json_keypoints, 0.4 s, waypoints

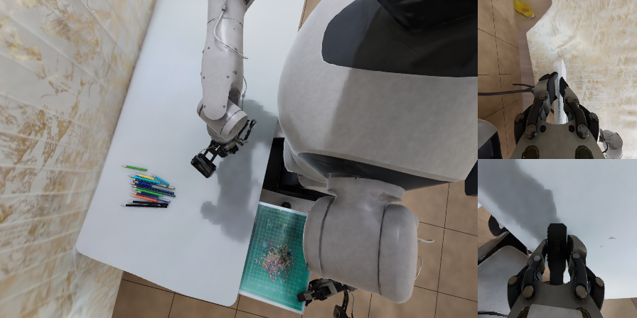R 245 63 89, 1 12 -99, 86 -51 -5, 36. L -91 499 12, 82 56 -12, 15 -1 99, 2. Camera 170 210 851, 3 -15 -99, -98 -18 0
{"right": {"points": [242.9, 49.3, 207.9, 220.7, 77.4, 90.1, 268.4, 49.1, 87.4]}, "left": {"points": [-189.3, 431.6, 26.3, -89.4, 499.0, 23.3, -92.8, 499.3, 1.1]}}

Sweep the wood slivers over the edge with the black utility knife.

{"right": {"points": [267.8, 15.8, 198.9, 265.2, 28.2, 79.2, 280.2, 15.0, 79.1]}, "left": {"points": [-189.4, 431.6, 26.3, -89.6, 498.9, 22.1, -92.6, 499.1, 2.3]}}
